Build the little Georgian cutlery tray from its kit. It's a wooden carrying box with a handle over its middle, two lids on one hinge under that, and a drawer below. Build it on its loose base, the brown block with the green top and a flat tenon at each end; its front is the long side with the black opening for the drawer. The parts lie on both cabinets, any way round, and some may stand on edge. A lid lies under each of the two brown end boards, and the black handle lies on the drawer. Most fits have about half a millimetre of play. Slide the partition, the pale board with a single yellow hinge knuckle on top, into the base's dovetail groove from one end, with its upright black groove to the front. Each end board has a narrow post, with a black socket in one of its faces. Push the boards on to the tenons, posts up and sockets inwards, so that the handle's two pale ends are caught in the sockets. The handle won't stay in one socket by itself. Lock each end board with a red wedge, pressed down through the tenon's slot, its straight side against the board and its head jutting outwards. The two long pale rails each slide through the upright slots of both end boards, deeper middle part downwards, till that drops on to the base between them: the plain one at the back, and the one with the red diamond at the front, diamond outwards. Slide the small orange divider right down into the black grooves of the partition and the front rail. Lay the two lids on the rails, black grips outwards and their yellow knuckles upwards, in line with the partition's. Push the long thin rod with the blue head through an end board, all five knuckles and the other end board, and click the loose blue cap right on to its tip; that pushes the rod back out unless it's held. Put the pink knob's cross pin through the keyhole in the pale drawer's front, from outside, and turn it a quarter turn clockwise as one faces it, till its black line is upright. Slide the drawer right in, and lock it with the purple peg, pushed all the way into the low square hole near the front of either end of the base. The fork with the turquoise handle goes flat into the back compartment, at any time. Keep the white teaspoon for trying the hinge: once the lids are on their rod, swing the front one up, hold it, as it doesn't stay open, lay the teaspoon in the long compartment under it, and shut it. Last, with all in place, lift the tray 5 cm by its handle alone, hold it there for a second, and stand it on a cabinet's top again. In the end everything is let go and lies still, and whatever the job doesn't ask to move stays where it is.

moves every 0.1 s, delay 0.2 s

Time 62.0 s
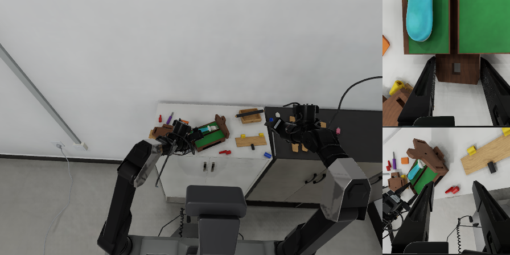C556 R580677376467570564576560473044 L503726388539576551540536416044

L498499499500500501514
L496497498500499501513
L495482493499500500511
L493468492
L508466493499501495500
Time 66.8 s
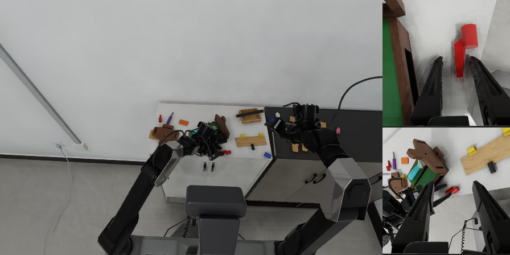C556 R580677376467570564576560473044 L540728376570569519526500404023

L502500498500501500491
L502500498500501500491
L502500498500501500491
hold
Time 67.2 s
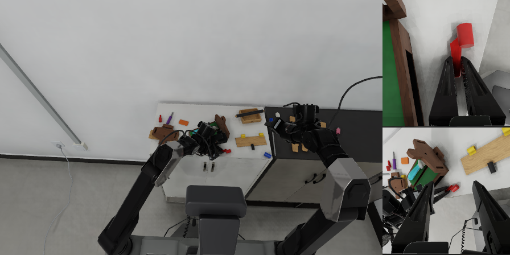C556 R580677376467570564576560473044 L541728376570569519526500404010

hold
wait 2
L500485501501499499491
L500470502502498499491
L501473503
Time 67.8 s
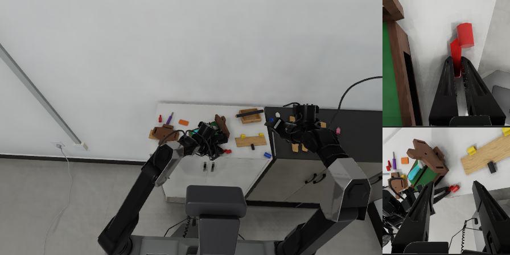C556 R580677376467570564576560473044 L541728376570569519526500403010

L506467507508496494491
L508466508511493492491
L505479503507495495491
L506475503508495494491
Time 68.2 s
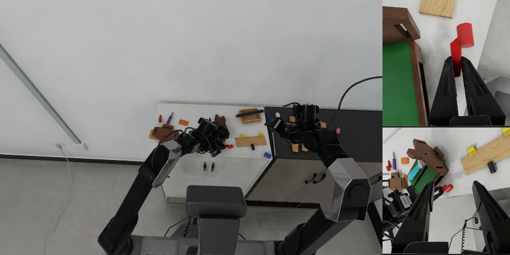C556 R580677376467570564576560473044 L542718378572564526530505405010

L507471507511492492491
R486495502 L508470506512492491491
R472491504 L508469504511494492491
R463488505 L506475504509495493491
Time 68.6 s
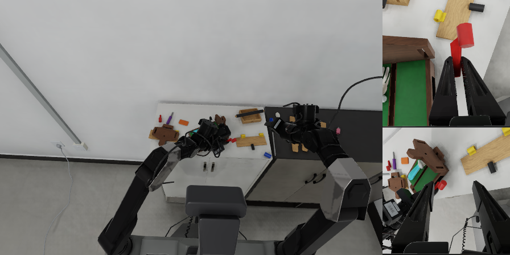C556 R580677377468570564575560473044 L545708380574553540539514409010

R460491506 L506476505509494493491
R460492507498498500500 L506475505509493493491
R463493507 L506476504508494493491
R474500508 L507474504509495493491
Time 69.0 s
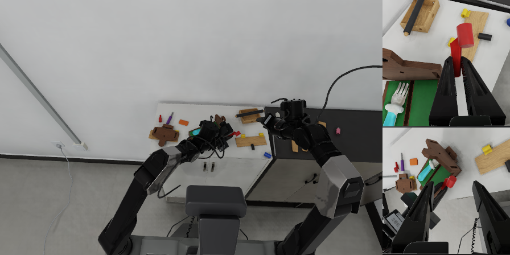C556 R569672379469569565575560472044 L548699382575540553548522415010

R485508508 L506475506509494493491
R491510507 L506477505508495493491
R494506505 L504486503505497495491
R496503502 L503487502504497496491
